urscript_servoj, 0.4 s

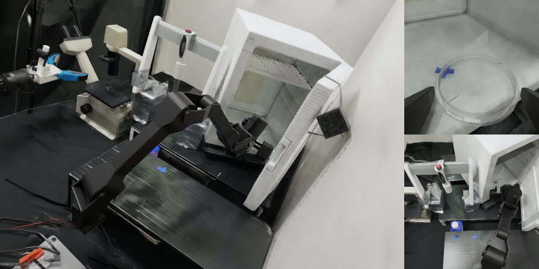R joints -24 130 86 19 -24 -10, 588 -188 91, 92 3 -39, 2 -100 -1, 84. Camera -313 -328 616, 79 29 -54, 50 -82 28
servoj([-0.4230, 2.2732, 1.5046, 0.3310, -0.4156, -0.1696])
rq_move(5)

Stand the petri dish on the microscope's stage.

servoj([-0.4152, 2.2936, 1.5350, 0.3230, -0.4088, -0.1650])
rq_move(0)
